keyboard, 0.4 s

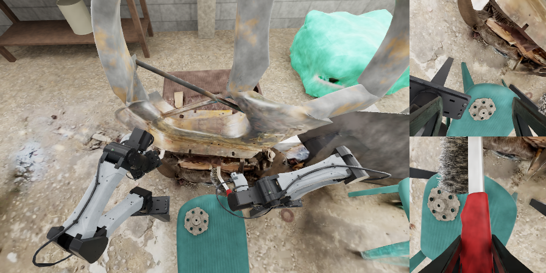R 125 780 157, -32 94 13, 91 26 32, 30. L -226 699 271, 7 97 21, 86 -17 49, 74. Camera 1379, 0 86 52, 100 0 0

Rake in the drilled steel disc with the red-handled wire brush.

R> a3 f3 s5 i1 q1 x30
